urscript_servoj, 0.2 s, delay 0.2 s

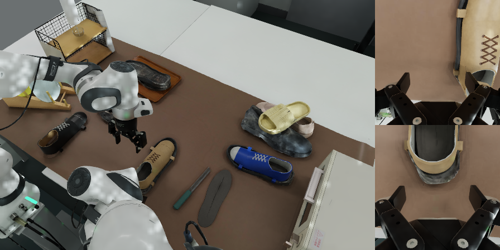R joints 29 -12 38 -151 -27 149 87, 218 -12 61, 38 3 -93, 7 -100 0, 87. L joints 9 -7 -53 -131 -15 118 -35, 336 93 108, -21 -2 -98, 8 -100 1, 87. Camera -6 -375 965, 51 31 -80, 52 -85 1
servoj([0.5095, -0.2013, 0.6608, -2.6421, -0.4652, 2.5927, 1.5180]) # right
rq_move(2) # right
servoj([0.1644, -0.1273, -0.9254, -2.2884, -0.2698, 2.0652, -0.6107]) # left
rq_move(1) # left

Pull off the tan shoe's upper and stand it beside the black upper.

servoj([0.5073, -0.2010, 0.6608, -2.6408, -0.4652, 2.5881, 1.5180]) # right
rq_move(1) # right
servoj([0.1538, -0.0418, -0.9646, -2.2297, -0.1984, 2.0743, -0.7045]) # left
rq_move(0) # left
